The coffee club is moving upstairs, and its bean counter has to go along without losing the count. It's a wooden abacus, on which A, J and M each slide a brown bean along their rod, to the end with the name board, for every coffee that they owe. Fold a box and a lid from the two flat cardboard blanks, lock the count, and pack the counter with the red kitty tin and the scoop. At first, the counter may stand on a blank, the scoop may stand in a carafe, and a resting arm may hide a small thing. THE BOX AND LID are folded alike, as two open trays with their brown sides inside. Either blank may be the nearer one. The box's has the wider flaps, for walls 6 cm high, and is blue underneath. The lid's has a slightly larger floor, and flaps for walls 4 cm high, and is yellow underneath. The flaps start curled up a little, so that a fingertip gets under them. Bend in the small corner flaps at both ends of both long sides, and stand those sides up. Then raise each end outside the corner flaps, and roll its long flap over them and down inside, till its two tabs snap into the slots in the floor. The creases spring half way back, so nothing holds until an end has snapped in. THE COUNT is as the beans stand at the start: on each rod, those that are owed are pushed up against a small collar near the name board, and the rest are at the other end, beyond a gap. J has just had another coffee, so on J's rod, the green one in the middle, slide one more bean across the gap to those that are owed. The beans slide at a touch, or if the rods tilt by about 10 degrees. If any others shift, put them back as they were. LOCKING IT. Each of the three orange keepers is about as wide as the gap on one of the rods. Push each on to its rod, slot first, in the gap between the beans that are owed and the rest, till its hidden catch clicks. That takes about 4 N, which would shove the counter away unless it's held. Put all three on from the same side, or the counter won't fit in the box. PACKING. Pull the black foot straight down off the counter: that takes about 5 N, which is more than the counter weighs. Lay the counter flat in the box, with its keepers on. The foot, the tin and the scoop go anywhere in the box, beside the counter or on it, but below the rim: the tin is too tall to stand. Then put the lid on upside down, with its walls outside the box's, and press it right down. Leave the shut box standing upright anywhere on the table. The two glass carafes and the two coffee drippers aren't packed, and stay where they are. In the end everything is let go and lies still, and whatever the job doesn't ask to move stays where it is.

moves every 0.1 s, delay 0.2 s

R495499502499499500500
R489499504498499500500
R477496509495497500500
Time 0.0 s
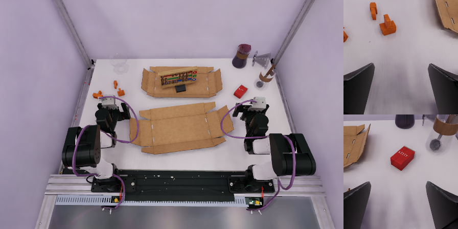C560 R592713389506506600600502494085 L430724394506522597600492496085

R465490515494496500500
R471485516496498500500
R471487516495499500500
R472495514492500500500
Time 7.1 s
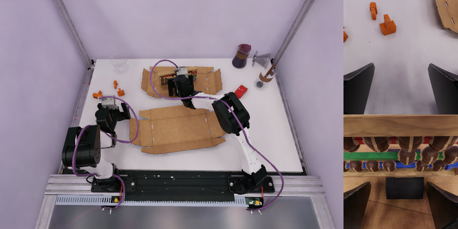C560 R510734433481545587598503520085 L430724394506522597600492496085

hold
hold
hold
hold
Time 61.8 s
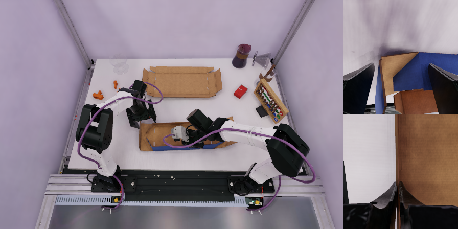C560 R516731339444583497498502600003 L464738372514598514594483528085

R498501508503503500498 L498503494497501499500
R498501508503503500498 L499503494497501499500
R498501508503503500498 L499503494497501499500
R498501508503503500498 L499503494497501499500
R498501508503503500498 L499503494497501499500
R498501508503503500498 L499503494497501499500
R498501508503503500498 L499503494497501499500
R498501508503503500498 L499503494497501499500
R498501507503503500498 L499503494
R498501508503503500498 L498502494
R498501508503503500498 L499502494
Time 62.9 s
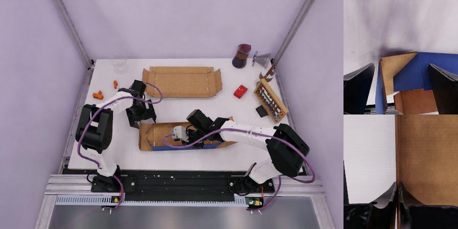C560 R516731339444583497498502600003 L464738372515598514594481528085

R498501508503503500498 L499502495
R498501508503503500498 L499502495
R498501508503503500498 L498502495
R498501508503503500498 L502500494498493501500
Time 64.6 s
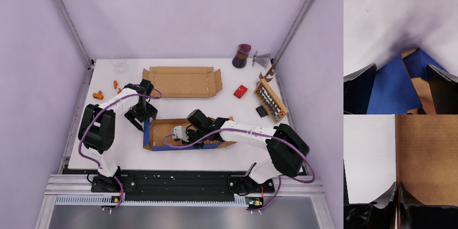C560 R516731339444583497498502600003 L466732367493600502564503577079

R498501508503503500498 L528498492489478492500
R498501508503503500498 L527497494491481493500
R498501508503503500498 L524497496493486494500
R498501508503503500498 L520497498496491495500
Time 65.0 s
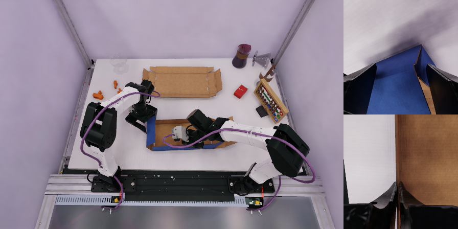C560 R516731339444583497498502600003 L468732365495600494550507586079

R498501508503503500498 L518497500498495496500
R498501508503503500498 L518497500498497496500
R498501508503503500498 L517497500499497496500
R498501508503503500498 L517497500499498496500
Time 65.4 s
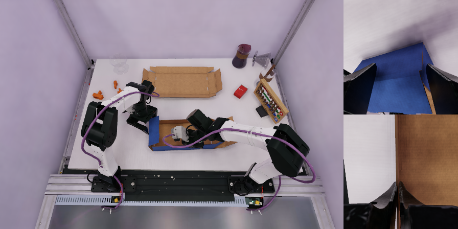C560 R516731339444583497498502600003 L470732364497600491543509590079

R498501508503503500498 L517497501499498496500
R498501508503503500498 L517497501499498496500
R498501508503503500498 L517497501499498496500
R498501508503503500498 L516495500492498497500
R498501508503503500498 L515492499485497498500
R498501508503503500498 L514490499479496498500
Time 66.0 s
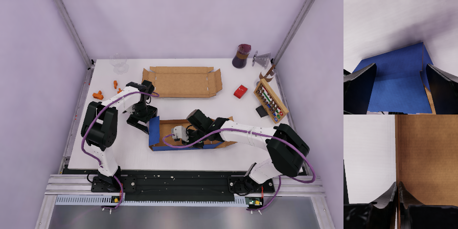C560 R516731339444583497498502600003 L470732364498599490542510590079

R498501508503503500498 L511489498477495499500
R498501508503503500498 L507488497480494499500
R497501508503503500498 L505488496483493499500
R497501508503503500498 L503489495487492498500
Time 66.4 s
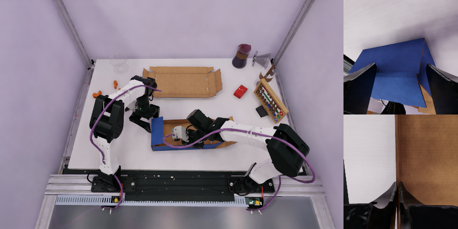C560 R516731339444583497498502600003 L473731364498595470541528587078

R498501508503503500498 L503489495488491499500
R498501508503503500498 L508489494491488499500
R498501508503503500498 L512491494493486501500
R498501508503503500498 L516493495495483503500
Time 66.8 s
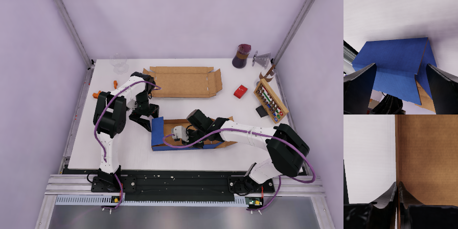C560 R516731339444583497498502600003 L473730364501593463538534586079

R498501508503503500498 L518494495496482503500
R498501508503503500498 L522494495496479503500
R498501508503503500498 L525493495497480502500
R498501508503503500498 L526493495498482501500
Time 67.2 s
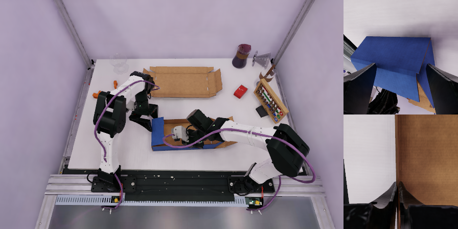C560 R516731339444583497498502600003 L473729363502592460529537588079

R498501508503503500498 L523497497506488502500
R497501508503503500498 L517500499513494504500
R498501508503503500498 L510501502521499506495
R498501508503503500498 L504503507525502509495
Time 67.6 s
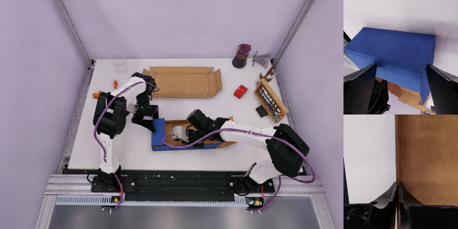C560 R516731339444583497498502600003 L477729361505592461516538591079

R498501509503503500498 L502504510521501508500
R498501509503503500498 L501508510514501508506
R497501508502504501497 L502511512510502507500
R497500509502504501497 L502512512508502506500
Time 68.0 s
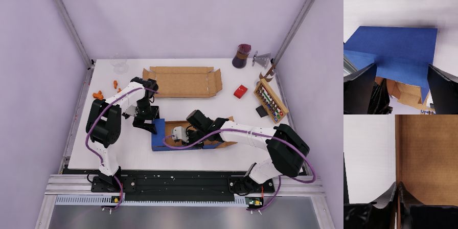C560 R516732339445583497497502600003 L478727360503597474514525596078

R497501509502504501497 L502512512508502506500
R497501509502504501497 L502512512508502506500
R497501509502504501497 L502512512508502506500
R497500509502504501497 L502512512508502506500
R497501509502504501497 L501510515513501508514
R497501509502504501497 L500508518518501510500
R497501508502504501498 L500506520522500512500
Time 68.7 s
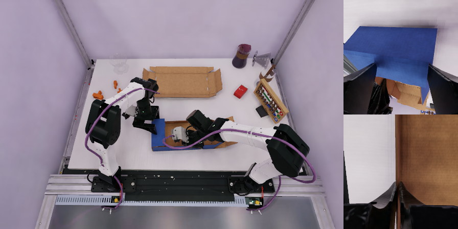C560 R516732339445583497497502600003 L478727360503597475514524596079

R497501508502503501498 L499500520523499512500
R497501508502503501498 L499502521520499510500
R497500508502503501498 L499505522516499508500
R497501508502503501498 L499507521513499507500
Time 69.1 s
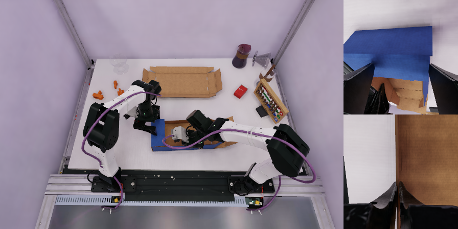C560 R516732339445583497497502600003 L478726360497599486514514598086

R497501508502503501498 L499507520512499506500
R497501508502503501498 L498507520511499506500
R497500508502503501498 L499507520511499506500
R497501508502503501498 L499507520511499506500
R497501508502503501498 L499507520511499506500
R497501508502503501498 L499507520511499506500
R497500508502503501498 L499507520511499506500
R497501508502503501498 L499507520511499506500
R497501508502503501498 L499507520511499506500
R497500508502503501498 L499507520511500506500
R497501508502503501498 L499507520511500506500
R497501508502503501498 L499507520511499506500
R497500508502503501498 L499507520511499506500
R497500508502503501498 L499507520511499506500
R497501508502503501498 L499507520511499506500
R497500508502503501498 L499507520511499506500
R497501508502503501498 L499507520511499506500
R497501508502503501498 L499507520511499506500
R497501508502503501498 L499507519511499506500
R497501508502503501498 L499507520511500506500
R497500508502503501498 L499507520511500506500
R497500508502503501498 L499507520511499506500
R497501508502503501498 L499507520511499506500
R497500508502503501498 L499507520511499506500
R497501508502503501498 L498504520519499505500
R497500508502503501498 L498501521526498505500
R497501508502503501498 L498498521533498504500
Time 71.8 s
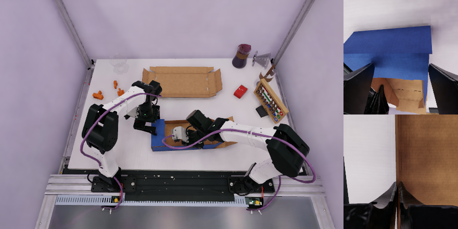C560 R516732339445583497497502600003 L478726360496599488514513598086

R497500508502504501497 L499497525537498504500
R497500508501505501500 L498504522533499506470
R497500509501506501495 L499509522529500507470
R497499511501507502494 L499512523526500508471
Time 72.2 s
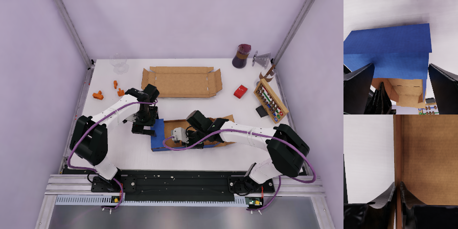C560 R516732338445584496494501600007 L477722357502600507511492599086

R497499511501507502493 L499515522523500509490
R496499512501507502492 L499517522521501509490
R497499512501507502493 L499519520511501510468
R497499507500505502500 L500506520501499507492
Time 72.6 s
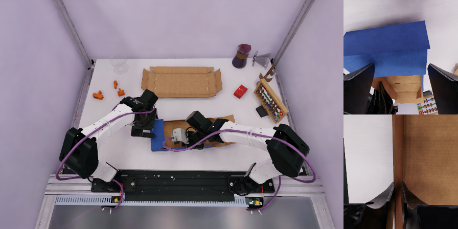C560 R516732339445584498496500600003 L477725356500598521513479597058

R497499507500504502500 L498503521493497507494
R497499507500504502500 L497502521488496507500
R497499507500504502498 L496502519484496507500
R497499506500504502498 L495500516483496506500
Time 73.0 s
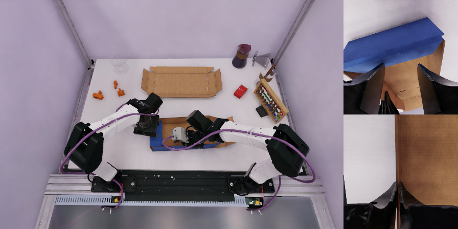C560 R516732339445584498496500600003 L478727357497599512517489598049

R497499506500504501498 L495499513489497505500
R497499506500504501498 L495498511496497504500
R497499506500503501498 L496496511502497503500
R497499505500503501498 L496496512504497503500
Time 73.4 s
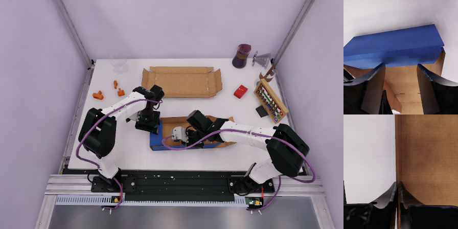C560 R516732340445584499497500600003 L478728358494600494515507599049

R497499505500503502498 L497496514505497503500
R497499505500503501498 L497497515505497503500
R497499505500503502498 L497497515505497503500
R497499506500503501498 L497497515505497503500
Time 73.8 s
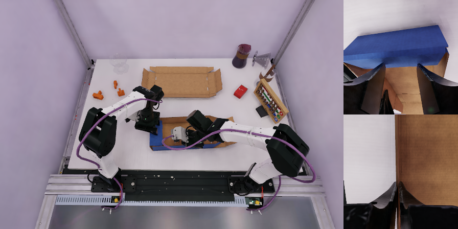C560 R516732340445584499497500600003 L478728357493599492516509598049

R497499505500503501498 L497497516505497503500
R497499506500503501498 L497497516505497503500
R497499505500503502498 L498497516506497503500
R497499505500503502498 L498498516506497503500
R497499505500503501498 L498498516506497502500
R497499506500503501498 L498497517499501504500
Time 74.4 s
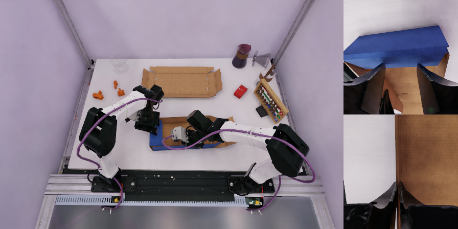C560 R516732340445584499497500600003 L477728357493599492516509598049

R497499506500503501498 L497496518492504505500
R497499505500503502498 L497496518486507506500
R497499505500503502498 L496497514482509506500
R497499505500503501498 L494497507483512505500
R497499506500503501498 L493496505486515505500
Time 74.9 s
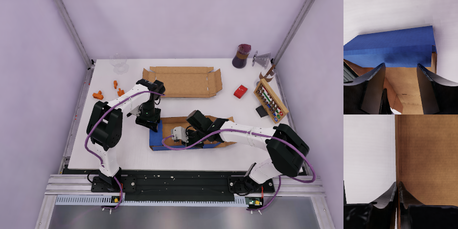C560 R516732340445584499497500600003 L478727361488597480520522595049

R497499506500503501498 L491497504493520503500
R497499505500503501498 L490498504498523503500
R497499505500503501498 L489499506502526502506
R497499505500503501498 L489500510505528502506
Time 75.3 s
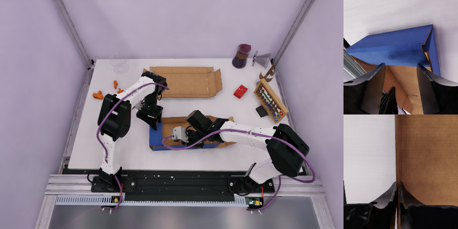C560 R516732340445584499497500600003 L477726361484594469535535587049

R497499505500503502498 L490501513507529502508
R497499505500503502498 L490502515508530502500
R497499505500503501498 L492502517510530502505
R497499506500503501498 L493502519511531501500
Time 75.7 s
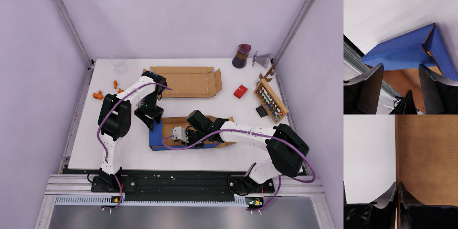C560 R516732340445584499497500600003 L474725361479594472556535575057

R497499506500503501498 L493502520512531502500
R497499505500503502498 L494501521513531501500
R497499505500503502498 L494501521515530501500
R497499505500503501498 L494501521515530501500
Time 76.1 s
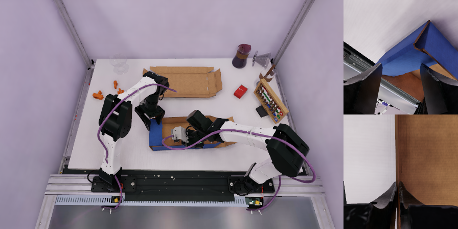C560 R516732340445584499497500600003 L472726362476595480575531558060

R497499506500503501498 L494500522516530501506
R497499506500503501498 L495500523516530502505
R497499505500503501498 L495500523516529501506
R497499505500503501498 L497500523516528500500
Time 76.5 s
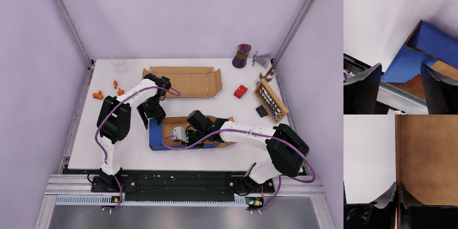C560 R516732340445584499497500600003 L471726364475597492589526537065

R497499505500503501498 L497502522517521493500
R497499505500503502498 L498504521518515487500
R497499505500503502498 L499505519519510481500
R497499505500503501498 L500506518517506477500
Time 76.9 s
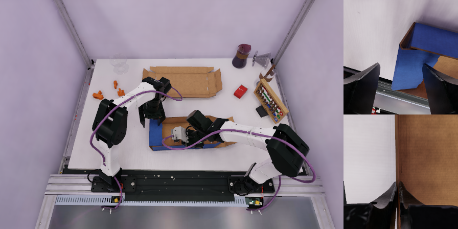C560 R516732340445584499497500600003 L471727365482598505597517517067

R497499505500503501498 L501506518516505476500
R497499506500503501498 L501506518516505476500
R497499505500503501498 L504505518516505476493
R497499505500503502498 L506504517517505477493
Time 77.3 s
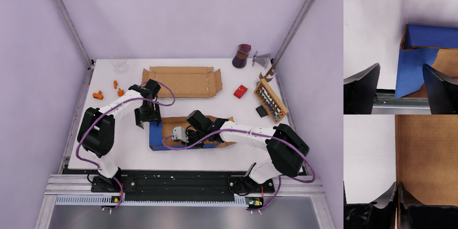C560 R516732340445584499497500600003 L470729365507599515599491514067

R497499505500503502498 L512501515517505478473
R497499505500503502498 L516498513518504479478
R497499505500503501498 L517496509518503491484
R497499506500503501498 L515497506518500502500
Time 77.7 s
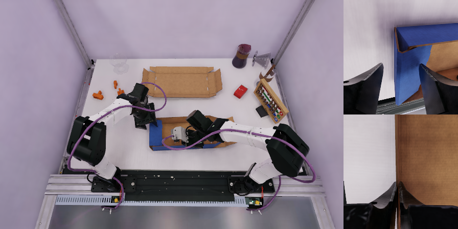C560 R516732340445584499497500600003 L474730366533591525593465508041

R497499506500503501498 L516496503518498512500
R497499505500503501498 L517495502518495517500
R497499505500503501498 L512496507521491512506
R497499505500503501498 L508498510522489504506
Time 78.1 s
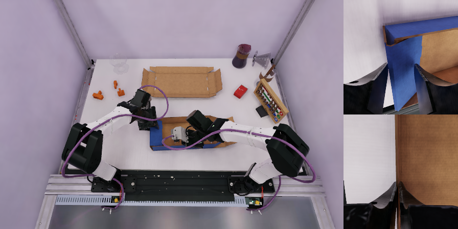C560 R516732340445584499497500600003 L476731363529590532595469500041

R497499505500503502498 L506502510522489500505
R497499505500503502498 L506501516523489499500
R497499505500503501498 L508500522521491506495
R497499505500503501498 L508501524518493512495
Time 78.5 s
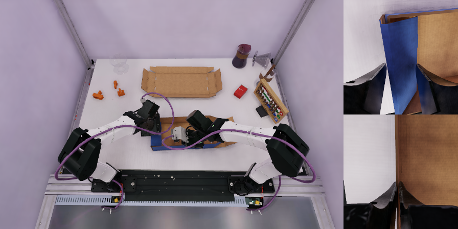C560 R516732340445584499497500600003 L476735358518589543598481499046

R497499506500503501498 L508501526515494517490
R497499505500503502498 L506501526513493518493
R497499505500503502498 L506495526513493514495
R497499505500503501498 L502493524512493508500
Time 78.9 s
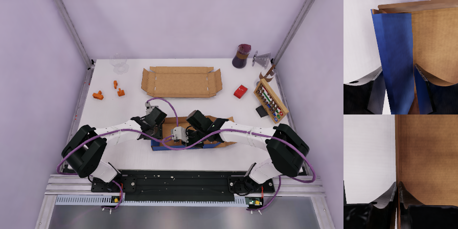C560 R516732340445584499498500600003 L477740358503588547600498496036

R497499505 L501494521511493502500
R497499505 L500494521511493499494
R497499504 L500495520511494498494
R497499504 L499495520511494498485
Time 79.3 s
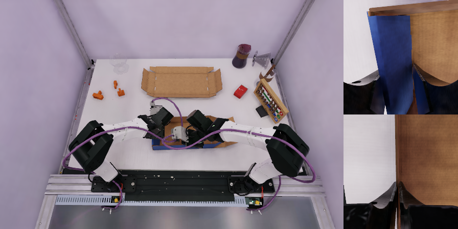C560 R516732340445584499498500600003 L477739359498587549600504497036

R497499504 L499495519510495497488
R497499504 L498495518510495497480
R496499503 L499495516509497497487
R496499503 L499495516509497497480
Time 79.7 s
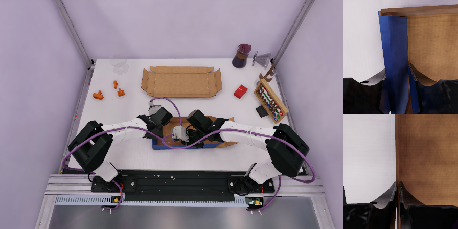C560 R516732340445583500500500600003 L475739360496586551600505499020

R496499503 L500495515508498498485
R497499504 L501495515508498498490
R497499504 L502495513507499499493
R497499503 L502495513507499499493
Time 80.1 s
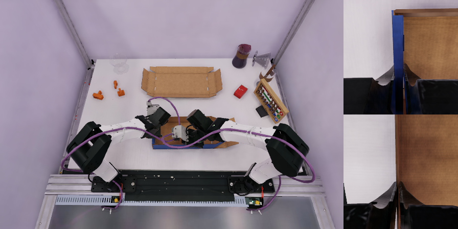C560 R516732340445583500501501600003 L474739360496586552600504501008

R496499503 L502495513507499499493
R496499503 L502495513507499499493
R497499503 L502495513507499499493
R497499503 L502495513507499499493
R497499503 L502495513507499499493
R497498502502499501520 L502495513507499499493
R498496501502499501520 L502495512507499499493
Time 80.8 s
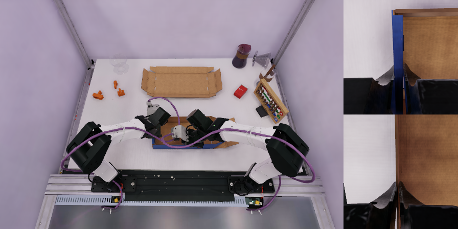C560 R516732340445583500501501600003 L474739360496585552600504501008

R503480502502499501519 L502495512506498499493
R506461503502499503500 L502495511506498499493
R509445506503499505500 L502495511506498499493
R507431509505499507500 L502495511506498499493
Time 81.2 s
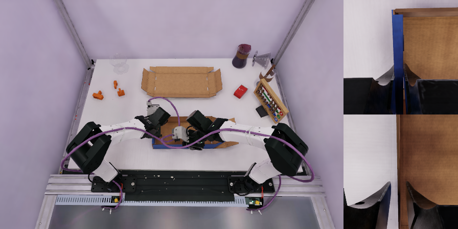C560 R520734339450587498502504600023 L474739361497585552600504500008

R513436512503503508500 L502495511506498499493
R520449509500508506500 L502495511506498499493
R529465509496514504500 L502495511506498499493
R532473509495517503500 L501495511506498499493
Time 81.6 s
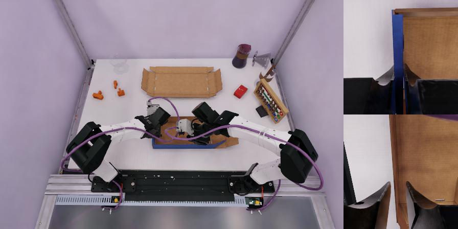C560 R525719343448586503509501600023 L474739361497585553600504500008

R532473512495520505500 L501495510505498499493
R531473514496521506500 L501495509505497499493
R530472515497522506500 L501495509505497499493
R529473514497521506500 L500496508504497499493
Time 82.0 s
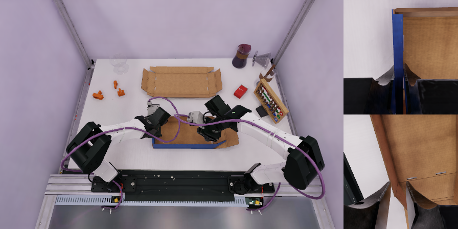C560 R538718346453588507528507596023 L475739361498585553600503499008

R528474514497521506500 L500495509505497499493
R527476515497522506500 L500496508504497499493
R526478514498522506507 L500496508504497499493
R524480514498522506507 L501495508504497499493
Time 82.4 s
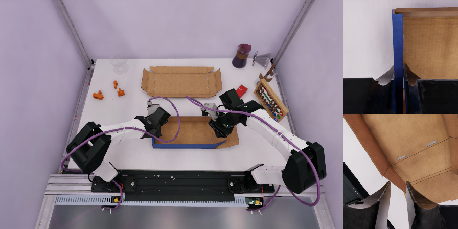C560 R553716351458590513554514583023 L475739362498584553600503499008

R524483514499522505509 L501495508504497499493
R523485515499522505505 L500496508504497499493
R523488516499522504507 L500496508504497499493
R524490517499522503505 L500496508504497499493
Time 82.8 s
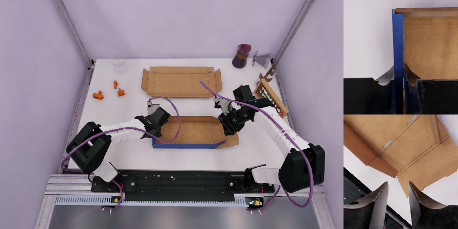C560 R564716353462591517573518566033 L475739362498584554600503499008

R525491518499523502507 L500496508504497499493
R527492519499523501505 L500496508504497499493
R528491520499524500507 L500496507504497499493
R529492520499524500505 L500496507504497499493
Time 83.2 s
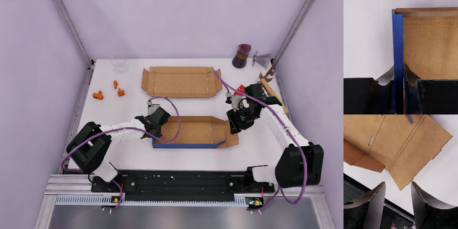C560 R574718355467592519587522544041 L475739362498584554600503499008

R519490517501516500500 L500496507504497499493
R518490516502515500500 L500496507504497499493
R516489516502514500500 L500496507504497499493
R518489517502514500500 L500496507504497499493
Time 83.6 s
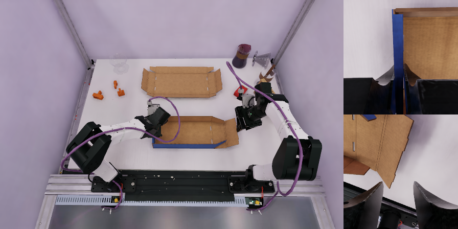C560 R582720357472594519595523523046 L475739362498584554600503499008

R514489516503511500500 L500496506503497499493
R511489515504509500508 L500497503
R509488514504507499508
R510488515504507499506
